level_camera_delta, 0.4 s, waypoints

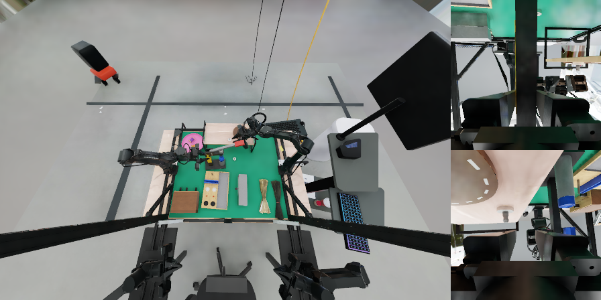R 61 828 453, -88 45 -16, 15 -6 -99, 27. L -124 833 322, 98 19 9, -9 0 100, 25. Camera 1024, 0 91 41, 100 0 0

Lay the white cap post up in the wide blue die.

R482504530506499505501 L500500500500500500487
